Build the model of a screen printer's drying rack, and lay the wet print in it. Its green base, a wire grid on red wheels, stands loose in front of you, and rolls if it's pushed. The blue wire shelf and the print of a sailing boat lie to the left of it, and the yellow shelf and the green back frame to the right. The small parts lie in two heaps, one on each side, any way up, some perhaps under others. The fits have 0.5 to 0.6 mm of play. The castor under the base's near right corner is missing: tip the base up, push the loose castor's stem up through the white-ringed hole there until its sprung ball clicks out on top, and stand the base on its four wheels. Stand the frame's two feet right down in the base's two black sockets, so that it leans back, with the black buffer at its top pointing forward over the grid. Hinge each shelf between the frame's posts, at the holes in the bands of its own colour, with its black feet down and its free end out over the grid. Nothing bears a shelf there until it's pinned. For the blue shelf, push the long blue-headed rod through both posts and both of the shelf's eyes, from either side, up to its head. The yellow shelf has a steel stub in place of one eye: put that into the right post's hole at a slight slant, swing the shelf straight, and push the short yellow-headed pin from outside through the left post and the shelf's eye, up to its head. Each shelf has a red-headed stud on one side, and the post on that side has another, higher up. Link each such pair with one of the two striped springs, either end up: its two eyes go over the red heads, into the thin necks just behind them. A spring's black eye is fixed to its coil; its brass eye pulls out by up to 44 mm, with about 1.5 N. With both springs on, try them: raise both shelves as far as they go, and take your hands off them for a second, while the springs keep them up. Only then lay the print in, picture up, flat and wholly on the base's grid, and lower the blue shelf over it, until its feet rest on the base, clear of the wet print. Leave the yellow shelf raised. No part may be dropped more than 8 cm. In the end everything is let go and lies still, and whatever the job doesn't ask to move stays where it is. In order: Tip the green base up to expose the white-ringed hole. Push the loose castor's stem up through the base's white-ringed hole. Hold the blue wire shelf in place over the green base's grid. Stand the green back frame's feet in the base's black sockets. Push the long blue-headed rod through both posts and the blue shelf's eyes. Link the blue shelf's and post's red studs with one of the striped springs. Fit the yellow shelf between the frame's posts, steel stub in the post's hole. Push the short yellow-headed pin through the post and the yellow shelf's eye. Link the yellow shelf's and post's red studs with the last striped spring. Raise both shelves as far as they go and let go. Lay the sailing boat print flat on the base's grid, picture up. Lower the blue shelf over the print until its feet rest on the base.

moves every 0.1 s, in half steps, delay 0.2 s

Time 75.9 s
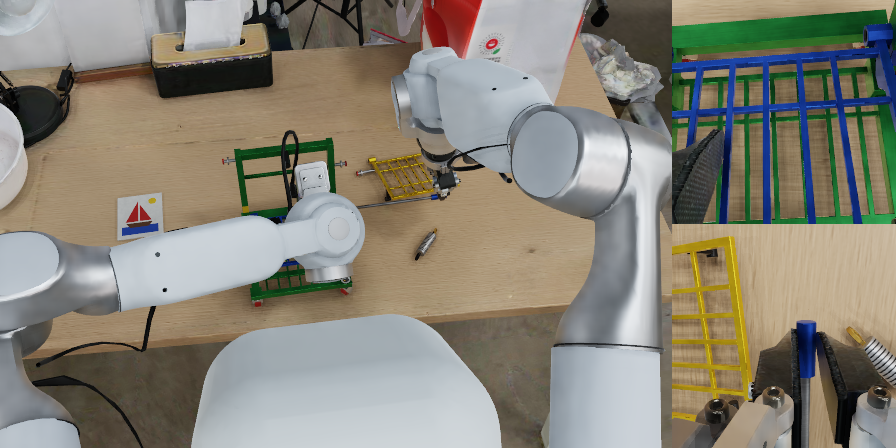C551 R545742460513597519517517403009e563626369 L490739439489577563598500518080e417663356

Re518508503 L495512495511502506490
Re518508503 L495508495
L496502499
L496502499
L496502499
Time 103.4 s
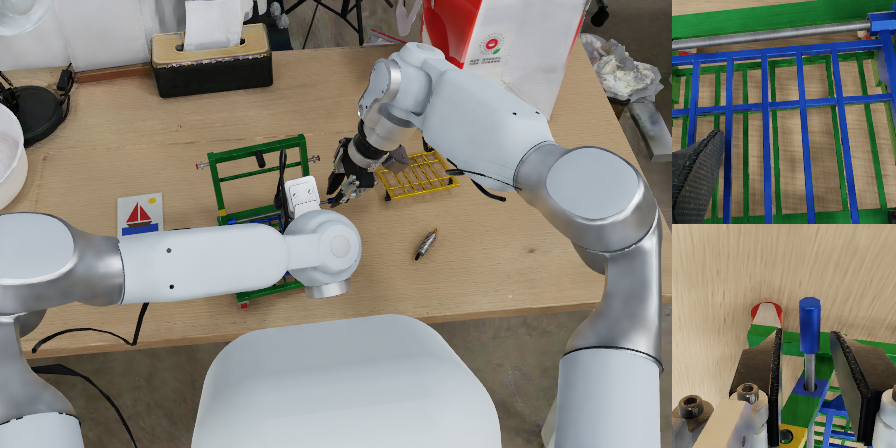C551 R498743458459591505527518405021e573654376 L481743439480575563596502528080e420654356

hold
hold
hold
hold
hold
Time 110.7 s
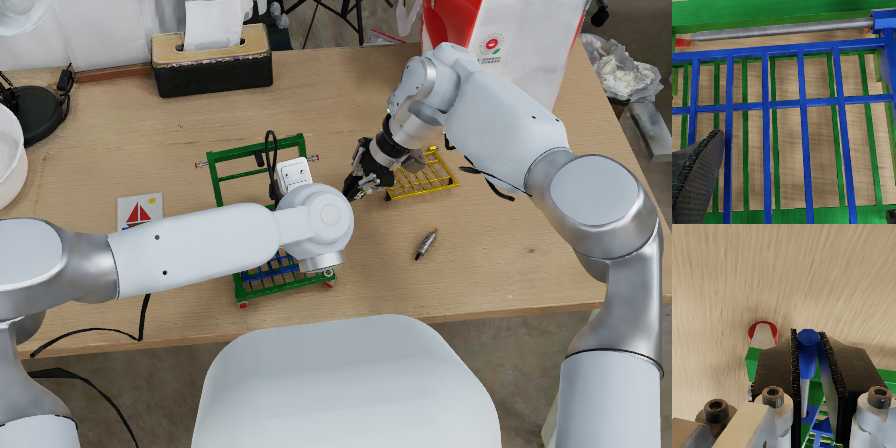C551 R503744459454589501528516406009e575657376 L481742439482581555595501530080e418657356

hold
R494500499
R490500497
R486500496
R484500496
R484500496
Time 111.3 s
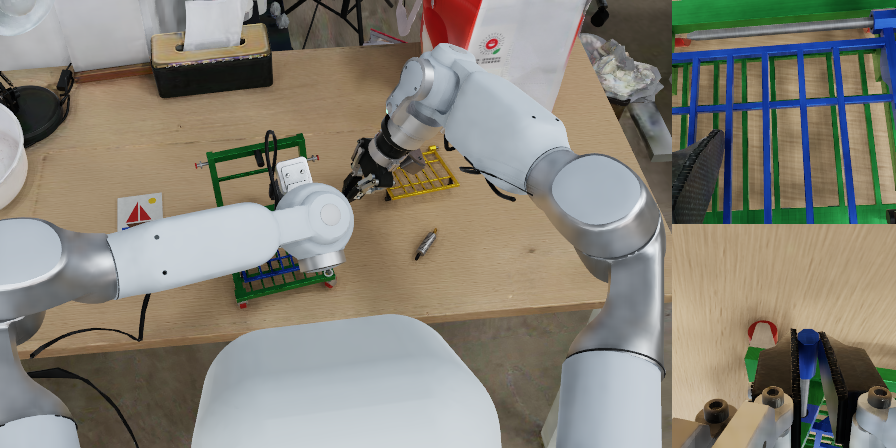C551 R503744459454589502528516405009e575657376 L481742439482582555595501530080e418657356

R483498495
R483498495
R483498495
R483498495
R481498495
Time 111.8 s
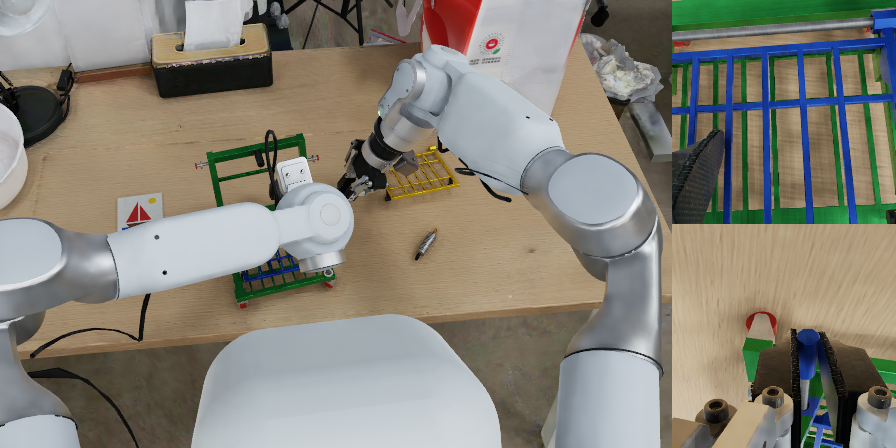C551 R500744458454589502528516405009e574656376 L481742439482582555595501530080e418657356

R484498496
R486498496
R500500500500500500492
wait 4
R498498500
L500498500500500502490
hold
R498496500
R496496499 L498498500
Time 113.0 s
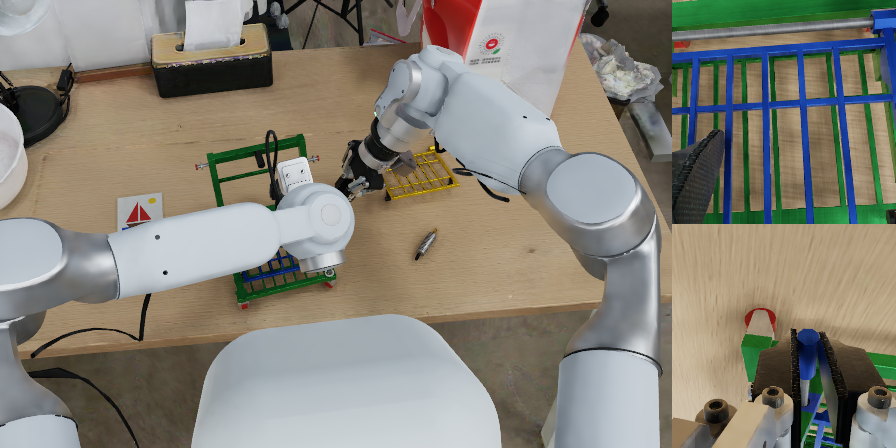C551 R500744458455589502528516405009e574656376 L481742439482582555596501530080e418657356

R492496499
R490496499
R486498498
R484498496
R481498495
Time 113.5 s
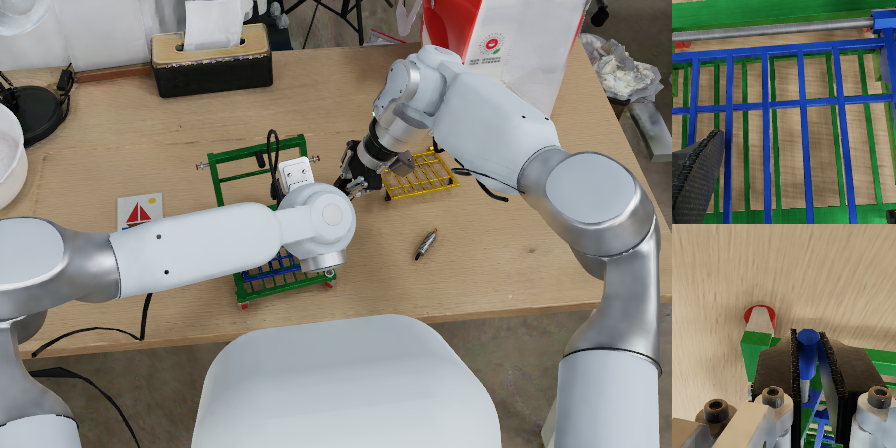C551 R499744458455589502528516405009e574656376 L481742439482581555596501530080e419657356

R483498495
R483498495
R483498495
R481498495
R483498495
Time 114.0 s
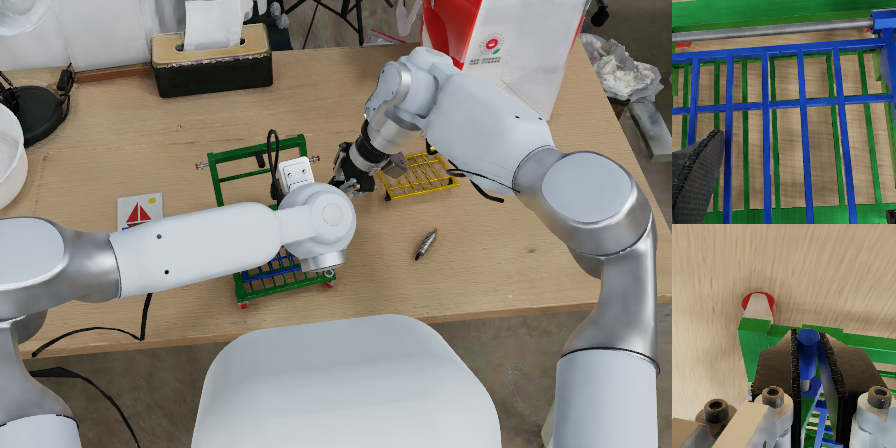C551 R496744457455589502528516405009e573656376 L481742439482582555596502530080e419657356

R484498498
R484498498
R488498498
R490498499
R490498499
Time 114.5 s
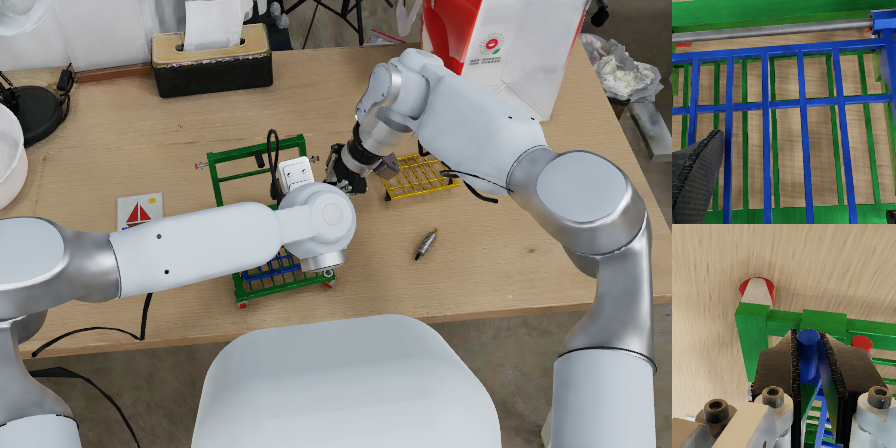C551 R493744456455589502528516405009e571655376 L481742439481581555595502530080e419657356

R490498499
R490498499
R490498499
R490498499
R490498499
R494496499500500500514
R500496500500500500511
R516486502500500500509
R533478507
R549474509503496496500
R558476507505492491500
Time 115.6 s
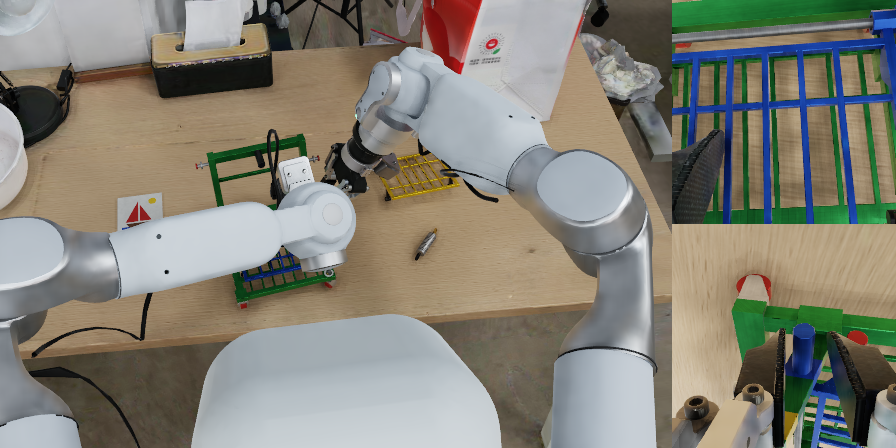C551 R494743456455589501528515405019e572655376 L481742439482581555596502530080e419657356

R555482500507486483500
R548490493508480477500
R538498490508476473506
R534500487506476473506
R534502487504476472505
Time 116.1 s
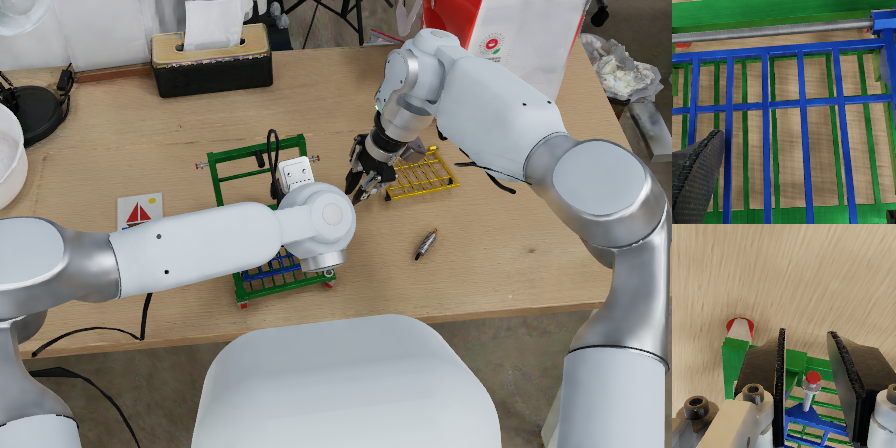C551 R507740456468595501541515410019e574649375 L481742439482581555596502530080e419657356

R536502487504476472500
R536502487502476472500
R534500487502476472500
R534500489500476472500
R536502487500476472500e458474498
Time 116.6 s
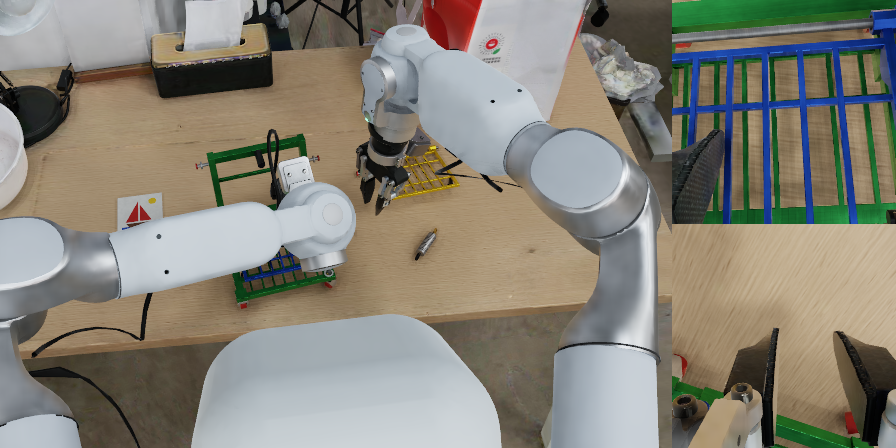C551 R516741452491600500562505421024e568644375 L481742439482581555596502530080e419657356

R536502491498478471500e454474497
R540500490499476469500
R523498497499486482500
R519500495498488486500
R525500496496486485500
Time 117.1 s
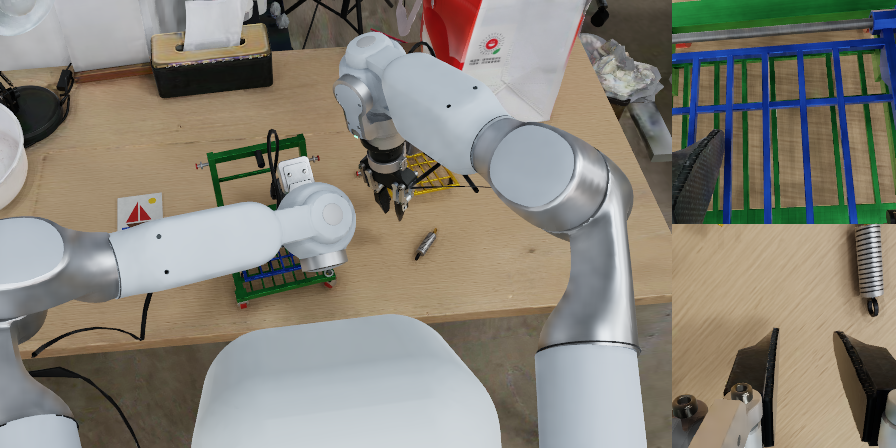C551 R524742449515599499575488435024e559640374 L481742439482581555596502530080e419657356

R524502491496484483500e470488496
R515502496498492490500e472486496
R512498498499494492500
R516496500500492490500
R516498498498490490500
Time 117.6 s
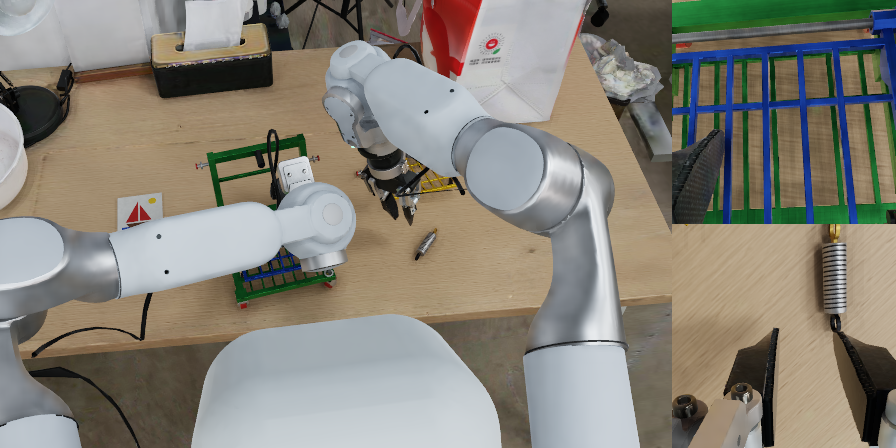C551 R528743447526597498579478443024e554639374 L481742439482581555595502530080e419657356

R515500494496490489500
R517502496498490490500
R510502498499494492500
R504502499e486494498
Re488494498
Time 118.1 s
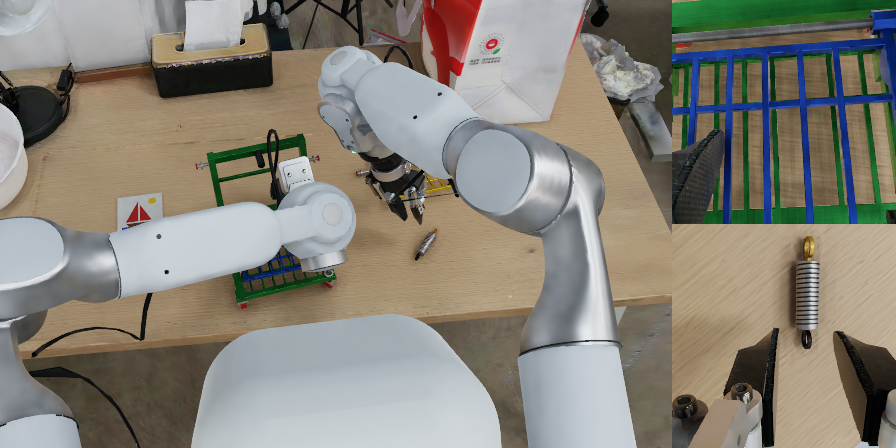C551 R532743446534594499581470450024e552638374 L481742439482581555595502530080e419657356

R503496505
R501496504
hold
hold
R508518501
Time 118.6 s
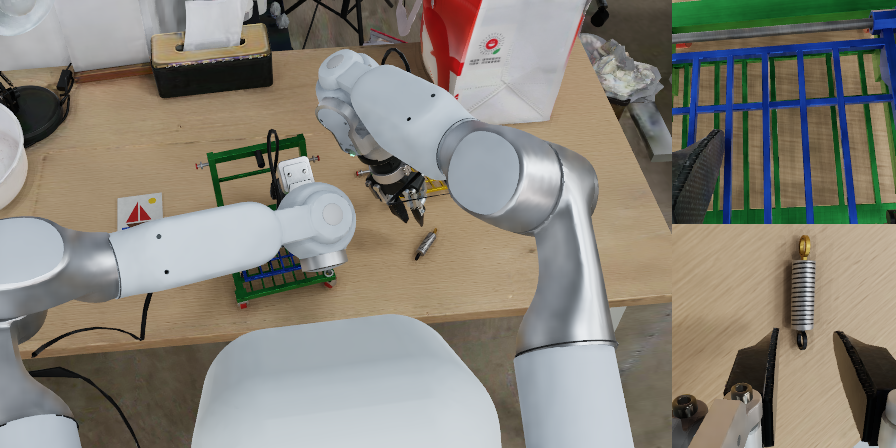C551 R533743446535593499581468451024e550638373 L481742439482581555595502530080e419657356

R516538502
R517536496
R517536494
R514534498500502500500
R517534496
R515530494
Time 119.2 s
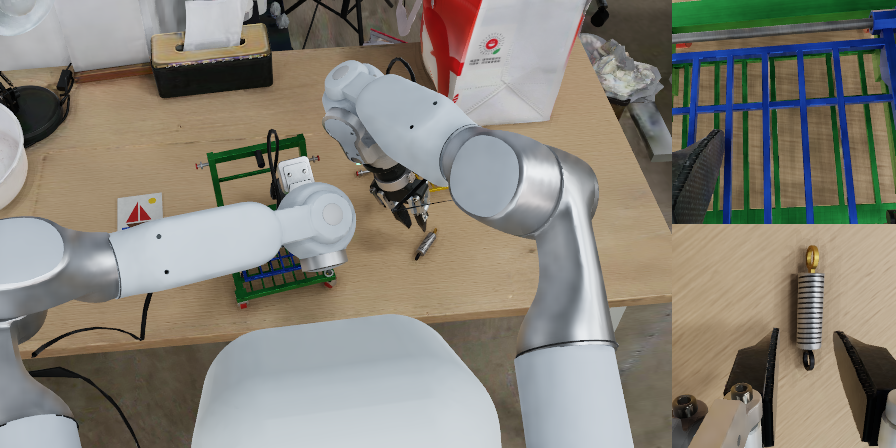C551 R535749447535594500582470451024e551640374 L481742439482581555595502530080e419657356

R511524496
R511522496
R509520497
R510520498
R510518498
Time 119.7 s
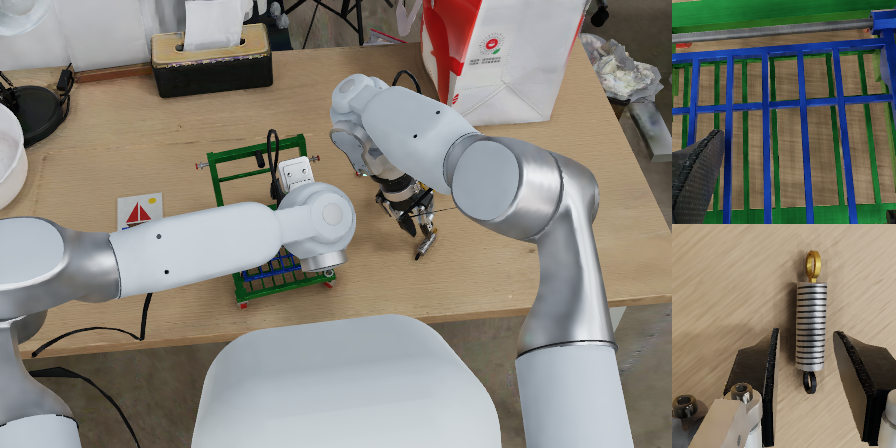C551 R537754447535594499581469451024e552643375 L481742439482581555595502530080e419657356

R509514497
R507512497
R505510497
R505508497498502500476
R504506499498502500476
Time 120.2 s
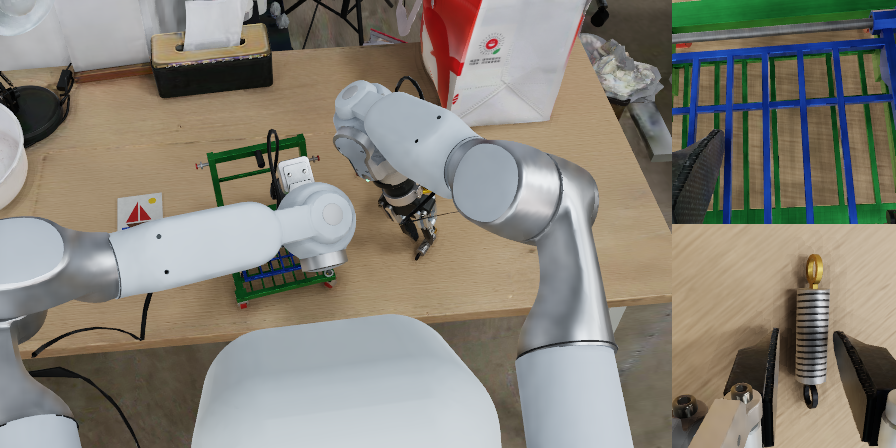C551 R538757447535594499581469450024e552644375 L481742439482581555595502530080e419657356

R504504499498500500484e492498499
R503504496500500500486e492496499
R501504496500500500486
R501504496498500500486
R501504496
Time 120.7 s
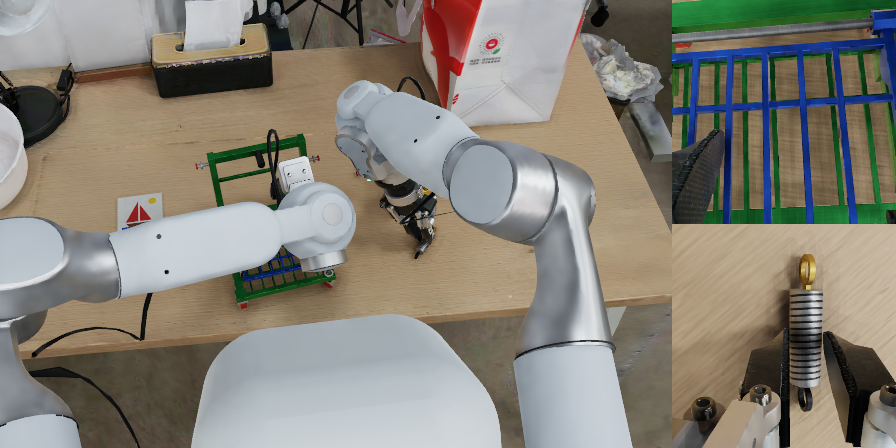C551 R538757447535594499581469450015e551644375 L481742439482581555595502530080e419657356

R500504498
R500504498
R498504498
R498504498
R500504498
R500504498
R500504498
R498480500502502502490
R496454501502504502490
R493448507509512505490
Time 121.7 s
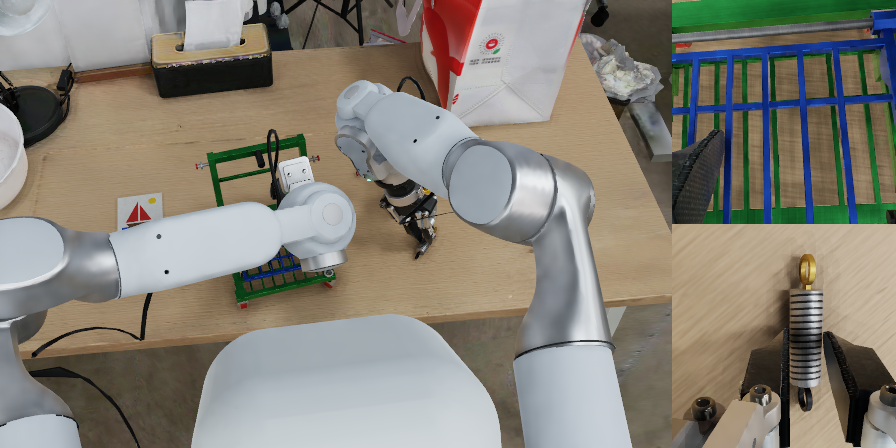C551 R539757446535594498581469450015e551644375 L481742439482581555595502530080e419657356

R490458513515520508490
R489476506516526513490
R485484506518528515490
R485488506518530515490
R485488506518530515490
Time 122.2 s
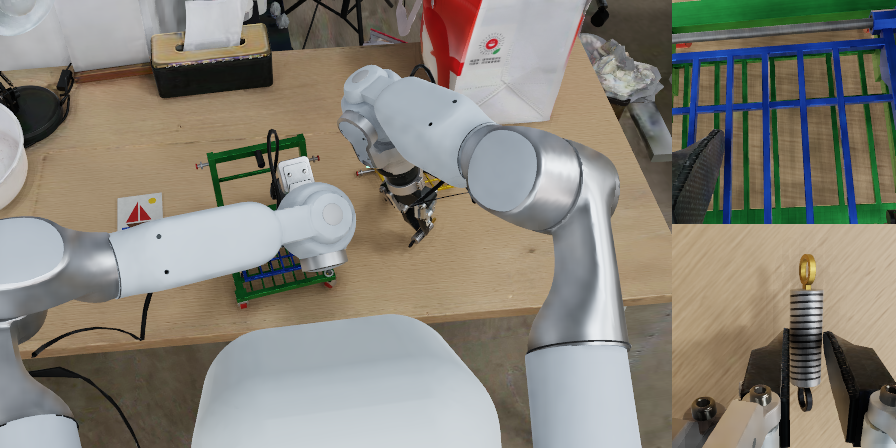C551 R536750447528596502573480435015e556637373 L481742439482581555595502530080e419657356

R485488506518530517490
R485488504517528519490e560486491
R485488504517528521490e566492490
R482490501517528523490
R483488504515528522490
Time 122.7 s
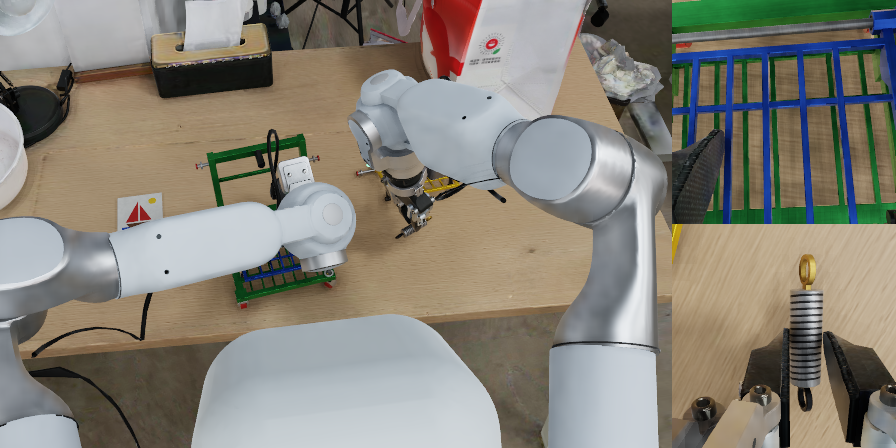C551 R533749449518598511557499418015e564632371 L481742439482581555595502530080e419657356

R483488504513528524490
R485488504513528524490
R485490504512526526490
R483490504512526526490
R487490504512526528490
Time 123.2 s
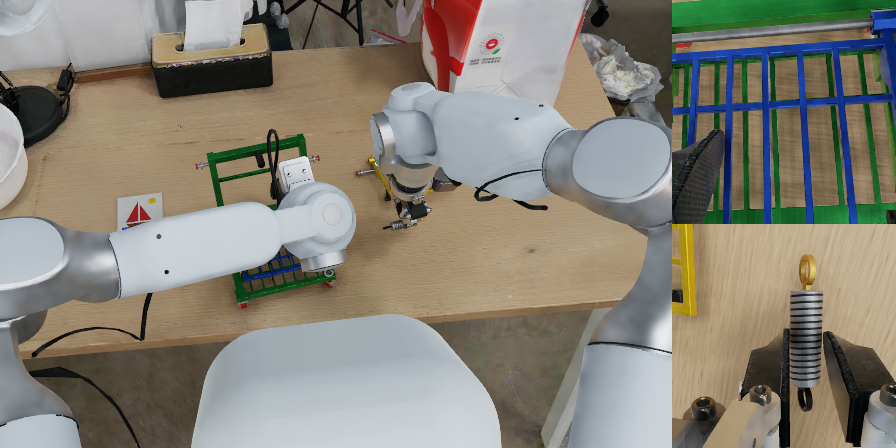C551 R529747450502598521532520407015e577632369 L481742439482581555595502530080e419657356

R484492502510524528490
R488494500508524529490
R484494500507524531490
R488496500507524531490
R486496500505522531490
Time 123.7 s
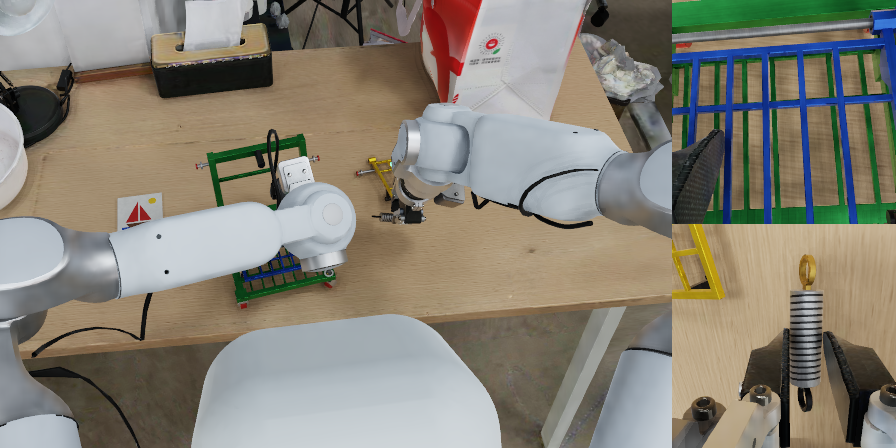C551 R524745452482592534501535406015e593637365 L481742439482581555595502530080e419657356

R486496500505522531490e543524482
R486496502503522533490e539522482
R488496500503520533490
R489496504503520533490
R486496502501518535490
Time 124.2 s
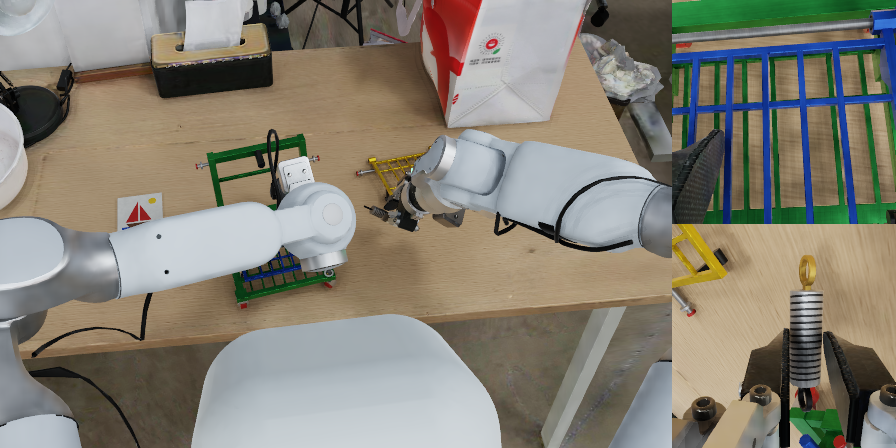C551 R520744452465583544472535411015e606644360 L481742439482581555595502530080e419657356

R486496502499518534490
R490496502499518534490
R488496502499518534490
R488498502497518536490
R486498502495516536490
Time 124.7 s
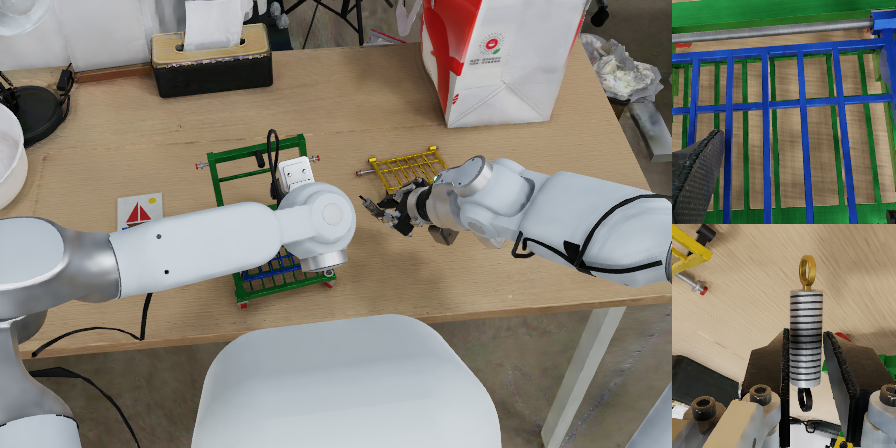C551 R517742453449569551449524417015e614654356 L481742439482581555595502530080e419657356

R489498504493516535490
R489496504493514535490
R491496507493514535490
R493498507491514535490
R491498507489514535490
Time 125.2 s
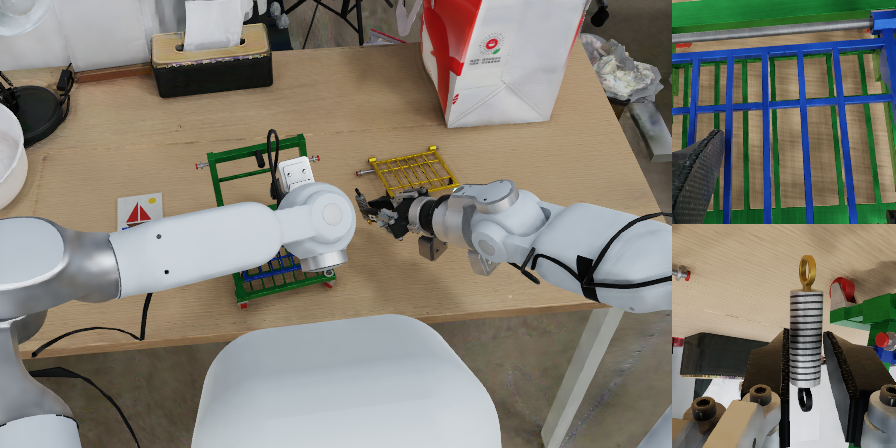C551 R513741454436554556434500425015e618662353 L481742439482581555595502530080e419657356

R491496507489512535490
R489496506489512535490e505540493
R491498509487512534490e503542494
R491500507485510534490
R491498509483510532490
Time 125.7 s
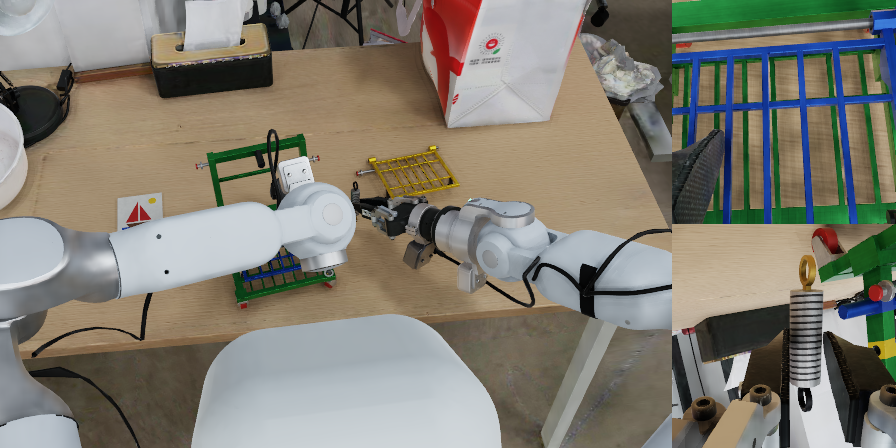C551 R509739454428538558431471434015e620670351 L481742439482581555595502530080e419657356

R489496508483508532490
R483494506485506532490
R487498506486508528490
R491500505491504517490
R490498502497502508490
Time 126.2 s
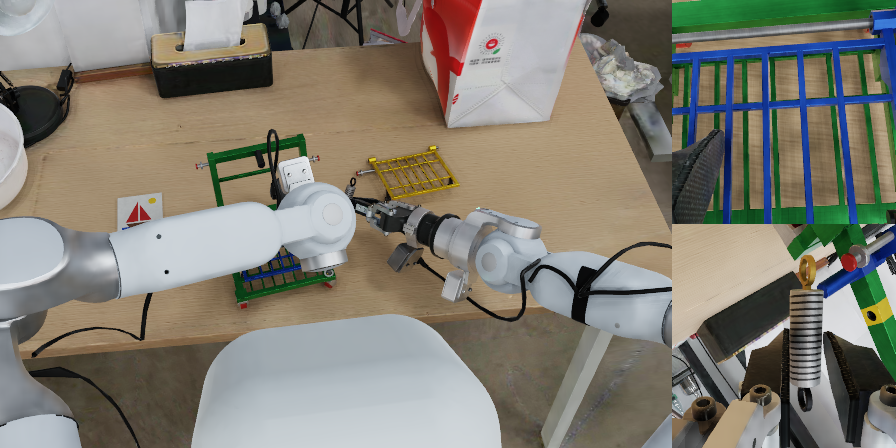C551 R506738455423525559439443445015e619677351 L481742439482581555595502530080e419657356

R490498502497502506490
R484496500497502506490
R482496497497502506490
R488496500
R494496501
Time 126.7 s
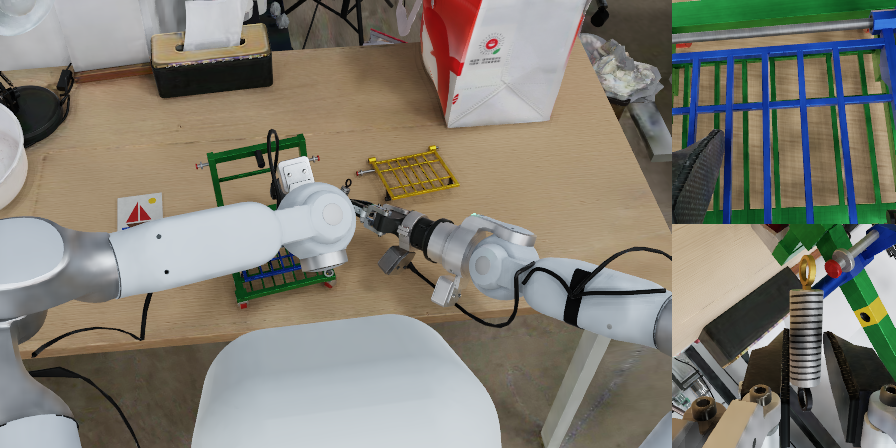C551 R503739455423522560443436449015e618680351 L481742439482581555595502530080e419657356

R499496504
R499496504
R500496502
R500496502
R500496502
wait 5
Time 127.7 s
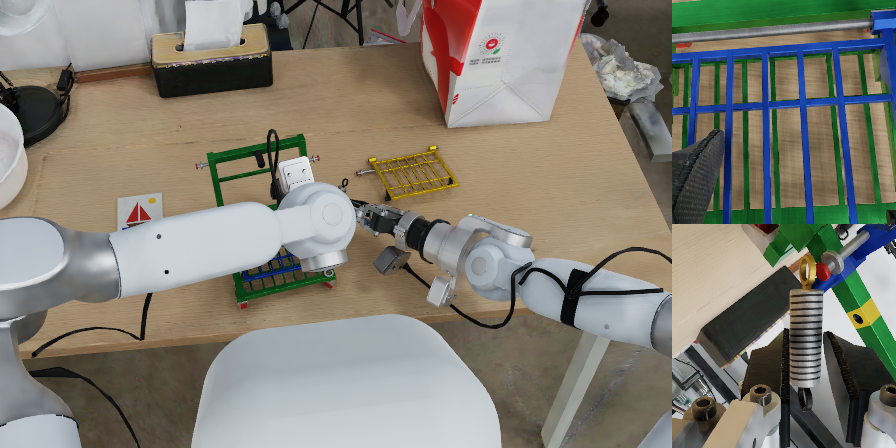C551 R502738455423521560443435450015e617680352 L481742439482581555595502530080e419657356

R498500500499506496490
R498502498495512493490
R489498490497506495490
R489498492
R494496499
R494494499
R494492501
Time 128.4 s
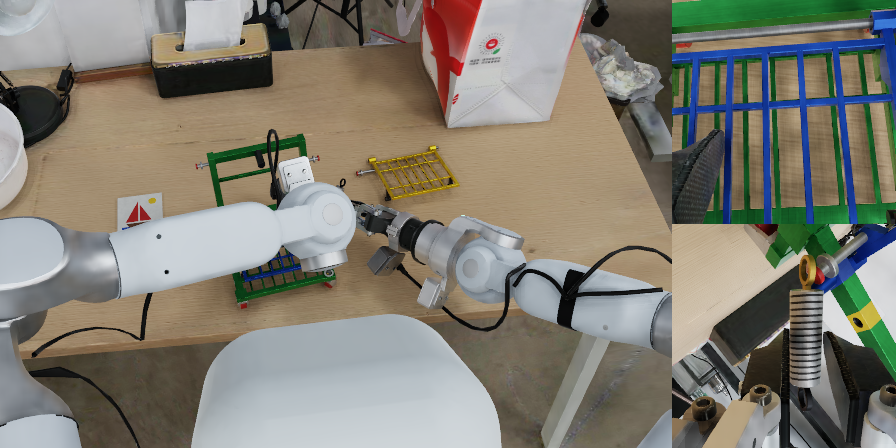C551 R501738455427525563438436454015e617679352 L481742439482581555595502530080e419657356

R492488501
R494484501502496498490
R494482499503494494490
R495482503505494491490
R495484507506494489490
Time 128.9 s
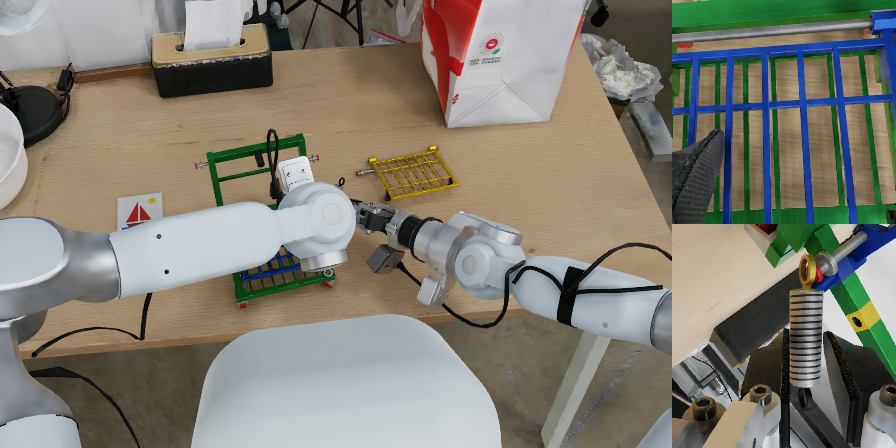C551 R501738455427527563438437454015e617678352 L481742439481581555595502530080e419657356

R497492510504494488490
R496490512506494489490
R494484511507492483490
R495480507508488477490
R492472511510486471490
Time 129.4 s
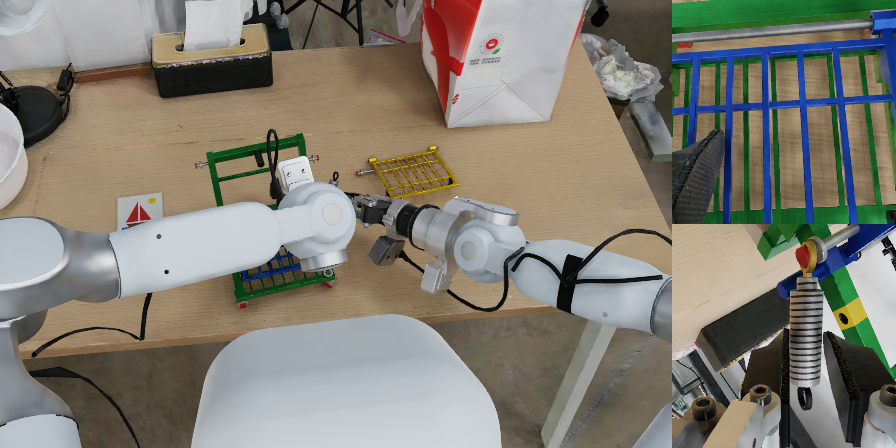C551 R499735455426532559435446447015e616674354 L481742439481581555595502530080e419657356

R488470512513484468490
R488466510518488476490
R491464507522492485490e500490502
R496482501513496492490
R500492502
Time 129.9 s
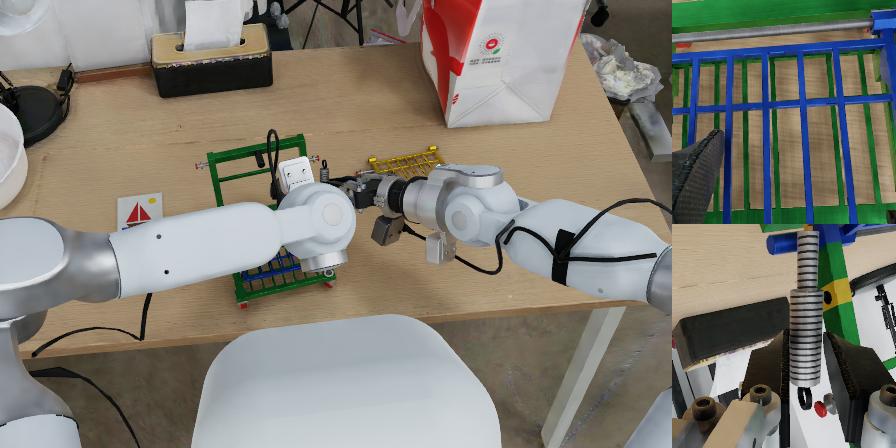C551 R497730457428543555431466436015e614667357 L481742439482581555595502530080e419657356

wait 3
R502498500
R502498502498502498490
hold
R500500500
R500500500
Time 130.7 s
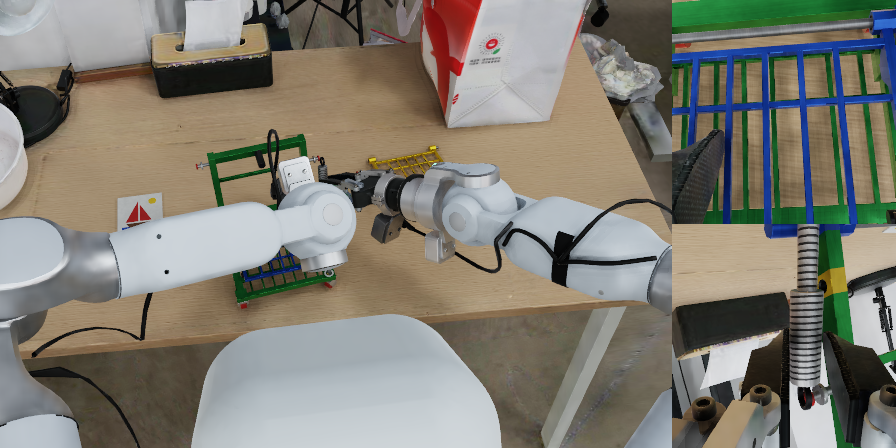C551 R496728457429543556431472434015e614667357 L481742439482581555596501530080e419657356

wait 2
R500500500499500496490
R498500500497498493490
R498494502499498494490
R496492501503498496490
R496496499504500499490
